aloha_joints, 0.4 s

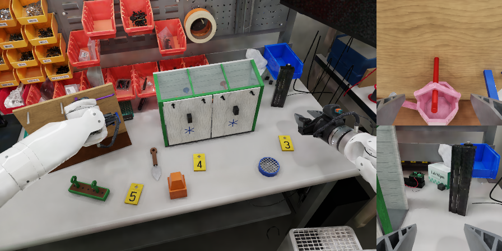R joints 25 3 -33 -101 85 11 3, 579 -402 152, 93 19 -33, 20 -98 0, 46. L joints -18 -39 19 -91 -139 16 61, 637 302 129, 68 23 -70, 34 -94 2, 62. Camera -8 10 774, 69 -3 -73, -8 -100 -3
[-0.313, -0.678, 0.335, -1.594, -2.431, 0.287, 1.068, 0.75, 0.438, 0.051, -0.570, -1.764, 1.491, 0.187, 0.054, 0.55]

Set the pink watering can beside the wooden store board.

[-0.300, -0.694, 0.341, -1.563, -2.423, 0.292, 1.053, 0.74, 0.438, 0.051, -0.570, -1.764, 1.491, 0.187, 0.054, 0.54]
